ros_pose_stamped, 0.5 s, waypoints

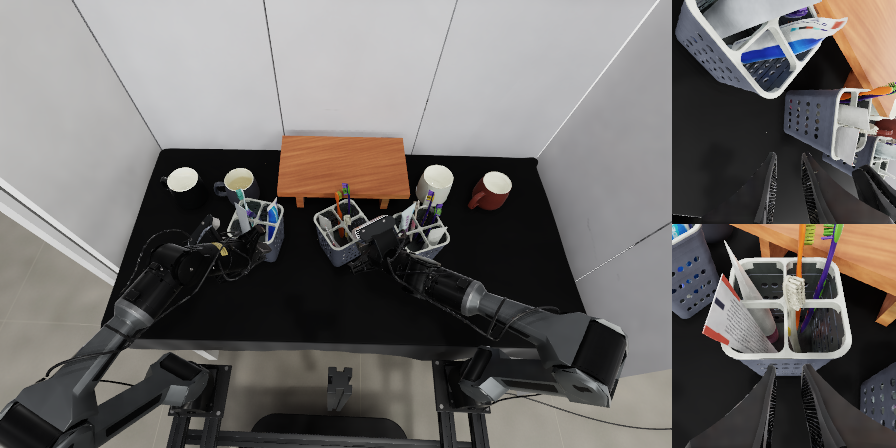R 268 -73 161, 63 37 -68, 50 -86 0, 16. L 235 151 196, 47 -44 -76, 45 -62 64, 17. Camera -95 10 883, 50 -2 -87, -1 -100 2
right_pose: {position: {x: 0.2682, y: -0.0726, z: 0.1609}, orientation: {x: -0.885, y: -0.238, z: -0.387, w: 0.105}}
right_gripper: {position: 0.0161}
left_pose: {position: {x: 0.2347, y: 0.1509, z: 0.1958}, orientation: {x: 0.886, y: 0.311, z: 0.160, w: 0.306}}
left_gripper: {position: 0.0168}

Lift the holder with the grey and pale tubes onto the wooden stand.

right_pose: {position: {x: 0.2743, y: -0.0685, z: 0.1744}, orientation: {x: -0.877, y: -0.234, z: -0.406, w: 0.104}}
right_gripper: {position: 0.0168}
left_pose: {position: {x: 0.2334, y: 0.1824, z: 0.2019}, orientation: {x: 0.925, y: 0.137, z: 0.282, w: 0.214}}
left_gripper: {position: 0.0166}
